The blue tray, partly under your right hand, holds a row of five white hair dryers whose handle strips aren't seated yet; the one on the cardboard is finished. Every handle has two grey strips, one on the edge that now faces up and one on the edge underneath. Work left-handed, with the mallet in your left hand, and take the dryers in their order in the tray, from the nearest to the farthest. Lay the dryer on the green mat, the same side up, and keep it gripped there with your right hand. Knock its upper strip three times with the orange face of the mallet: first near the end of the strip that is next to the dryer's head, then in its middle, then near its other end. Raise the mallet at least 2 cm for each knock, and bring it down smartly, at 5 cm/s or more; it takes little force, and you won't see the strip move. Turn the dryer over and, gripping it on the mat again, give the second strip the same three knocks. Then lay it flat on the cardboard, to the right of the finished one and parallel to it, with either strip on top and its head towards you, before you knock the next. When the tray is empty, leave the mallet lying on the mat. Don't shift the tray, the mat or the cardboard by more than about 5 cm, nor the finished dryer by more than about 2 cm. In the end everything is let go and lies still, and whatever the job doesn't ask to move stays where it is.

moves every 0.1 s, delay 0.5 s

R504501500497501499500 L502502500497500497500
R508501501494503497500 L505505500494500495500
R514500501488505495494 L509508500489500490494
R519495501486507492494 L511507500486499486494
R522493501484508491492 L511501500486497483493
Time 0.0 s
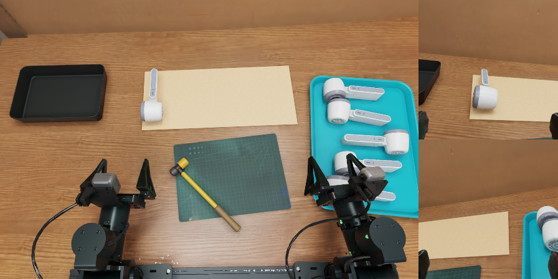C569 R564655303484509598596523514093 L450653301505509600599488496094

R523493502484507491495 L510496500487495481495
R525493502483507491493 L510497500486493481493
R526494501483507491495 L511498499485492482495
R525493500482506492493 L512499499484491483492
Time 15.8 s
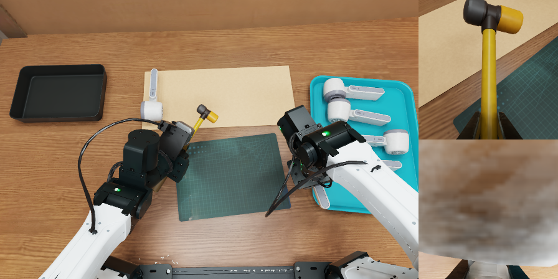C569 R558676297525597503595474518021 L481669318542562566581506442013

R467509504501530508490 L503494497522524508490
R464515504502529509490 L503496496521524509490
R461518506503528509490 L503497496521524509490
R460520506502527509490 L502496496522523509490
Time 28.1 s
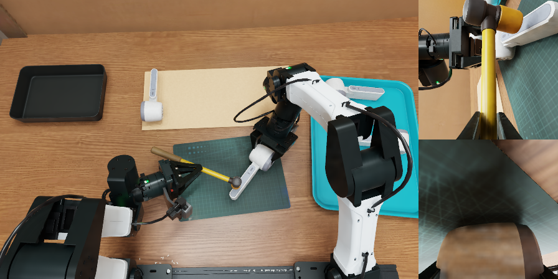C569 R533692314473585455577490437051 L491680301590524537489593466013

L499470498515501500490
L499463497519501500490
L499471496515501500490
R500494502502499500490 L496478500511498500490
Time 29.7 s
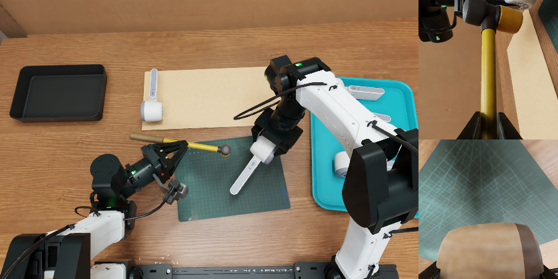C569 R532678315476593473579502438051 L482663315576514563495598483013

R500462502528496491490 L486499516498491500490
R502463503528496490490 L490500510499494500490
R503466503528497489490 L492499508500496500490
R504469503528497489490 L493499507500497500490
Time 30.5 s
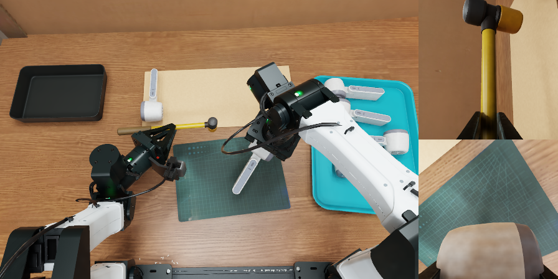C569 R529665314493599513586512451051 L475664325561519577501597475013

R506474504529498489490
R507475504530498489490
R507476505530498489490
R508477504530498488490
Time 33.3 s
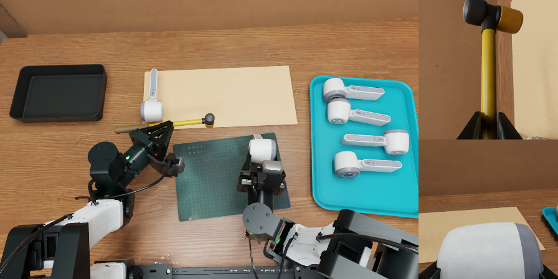C569 R528666311510508599599502490051 L474664327559519578502597475013

R498496501
R498496501
R498496501
R498497501
R498497501
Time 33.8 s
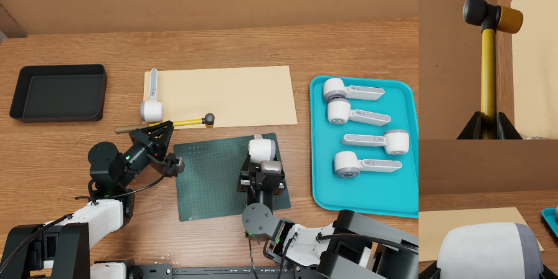C569 R528666311510508599600499490051 L474664327559519578502597475013

R498498501
R498498500
R498498500
hold
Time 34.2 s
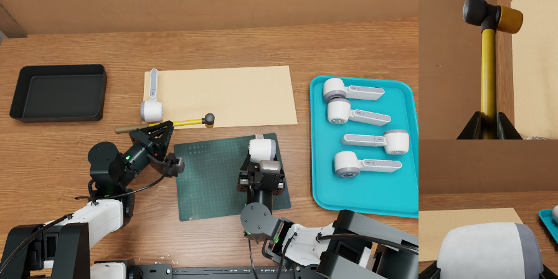C569 R528666311511508599599498489051 L474664327559519578502597475013

hold
R499499500500499501508
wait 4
R499503500
R500507500
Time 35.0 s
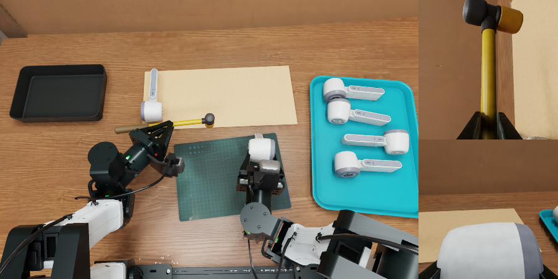C569 R528665312511507599599498489051 L474664327559519578502597476013

R500512493495500500500 L507501496500502500490
R499518485490500499500 L513503492500504500490
R500518476487501504500 L524505486500508500490
R502522471485502508500 L531508481500510500490
R504526469484505513500 L534512477499512500490
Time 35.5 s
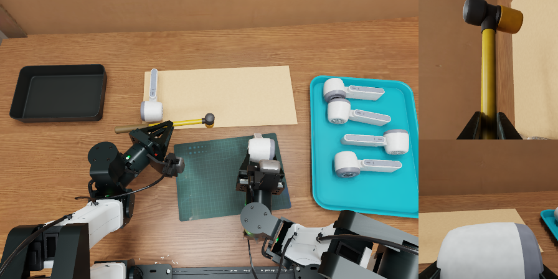C569 R528665312510507599599501489051 L474664327559519578502597476013

R503528471484507517500 L533518474496511500490
R499521480489507519500 L523520478495508500490
R497528482486506519500 L523521478494508501490
R496535480482504514500 L524521478495509501490
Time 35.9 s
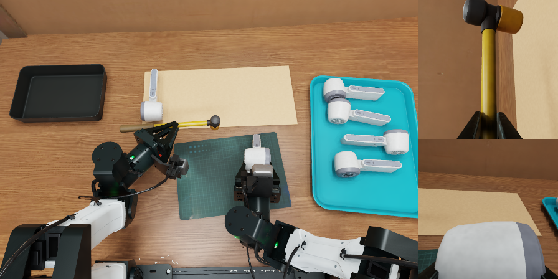C569 R526672304509524597599486494051 L480662325565516574500598479013

R495535482482501510500 L520521480495507501490
R495536484482501508500 L518522480494507501490
R497535486482500505500 L517521481494506501490
R498536486482499502500 L517520481495506501490
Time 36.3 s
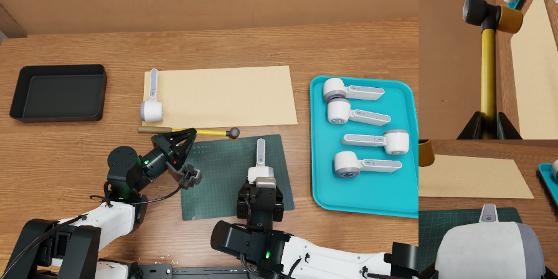C569 R528677296512537592599493490051 L490662320573515567498598480013

R500531487484499500500 L513519483495505502490
R502524490488499499500 L509519485495503502490
R502518493491500498500 L508518487495503502490
R503515495493500498500 L507519488495502502490
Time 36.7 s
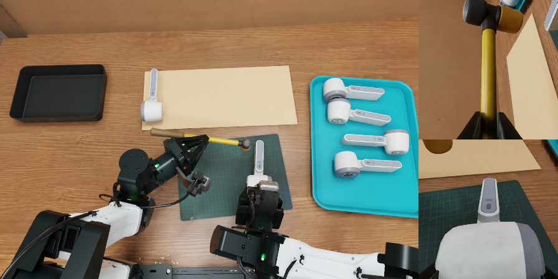C569 R527685292510551586599501488051 L497663316579515560496598481013

R503514495494499498500 L506518488495502502490
R503514495494499497500 L505516489496502502490
R504514495494499497500 L505516489496502502490
R504512496495499497500 L504516490496502501490
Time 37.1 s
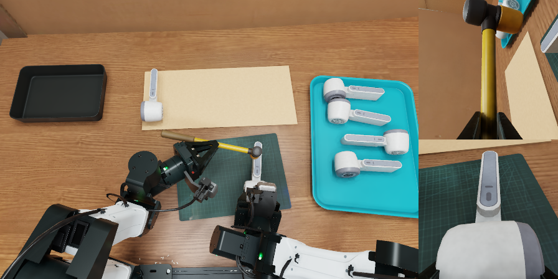C569 R526689291508557582599503489051 L502664313582515555495598481013

R503507497497500498500 L502515491496501501490
R503504498 L500515492496500502490
R503503499 L499514492496500502490
R502501500 L498514493496499502490
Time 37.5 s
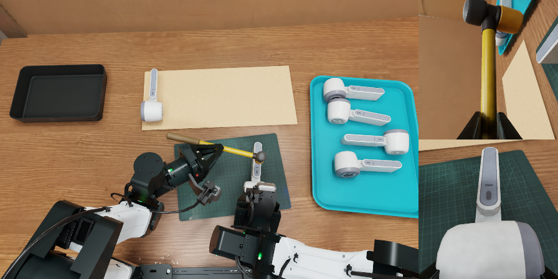C569 R526691290508560580599502489051 L505665312584516552494598480013

R503501500 L498514493496499502490
R502501499 L498514493496499502490
R502501499 L498512494496500501490
R502501500 L498508496
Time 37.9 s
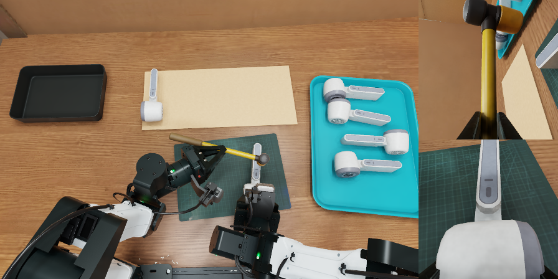C569 R526692289508561579599501489051 L506666311585515551494598481013

R502501500 L499503498
R502501499
hold
hold
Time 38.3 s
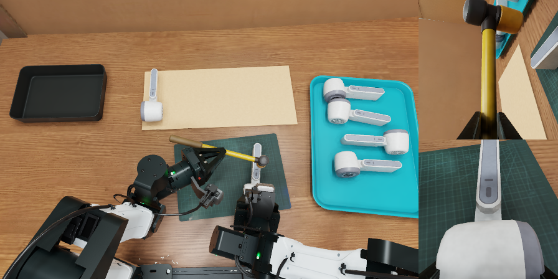C569 R526692289508561579599501489051 L506668310584518551493597478013

hold
R501501500500500500490 L500499501
R500502500 L499497502
L500511501495501501490
L500525499491501503490
L499536498488501504490
L498538496487501504490
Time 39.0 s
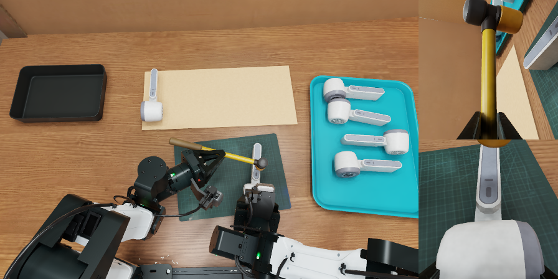C569 R526692289508561578599501489051 L505669309584518551493597477013

L500508500497501501490
L501483504505501499490
L503474516509501499490
L505466528513501497490
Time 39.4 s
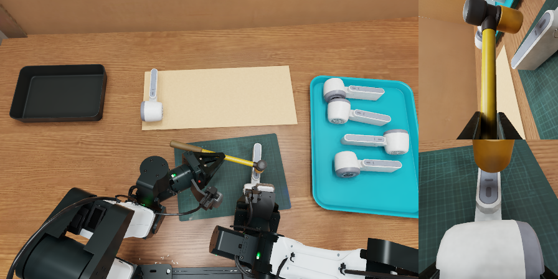C569 R526692289508561579599501489051 L505677309583526549490594468013

L506463536514501497490
L504486528506501499490
L503511517498502502490
L502530506492502504490
